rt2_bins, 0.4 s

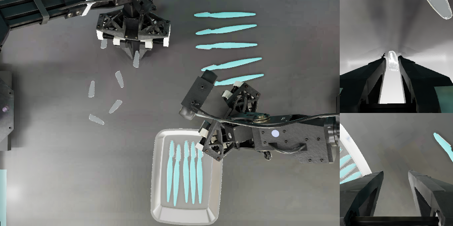R -6 -81 98, 14 31 -94, 85 -52 -4, 24. L 139 91 14, -40 4 -92, -10 -100 0, 13. Camera -12 -9 870, 1 2 -100, 1 -100 -2

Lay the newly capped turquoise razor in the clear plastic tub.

0 152 112 112 125 125 186 148 128 128 133 128 128 128 255
